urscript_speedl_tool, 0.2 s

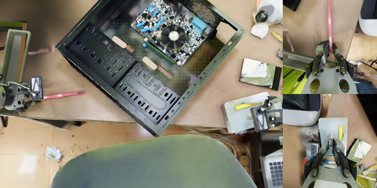R 362 1027 124, -49 87 -6, -20 -5 98, 10. L -350 1087 185, 48 87 13, 11 9 -99, 9. Camera 1103, 0 98 18, 100 0 0

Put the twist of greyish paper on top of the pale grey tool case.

speedl(in_tool([-0.017, -0.001, 0.022, 0.00, 0.00, 0.00]), a=5) # right
rq_move(250) # right
speedl(in_tool([-0.003, 0.000, -0.002, -0.02, -0.02, 0.01]), a=5) # left
rq_move(255) # left
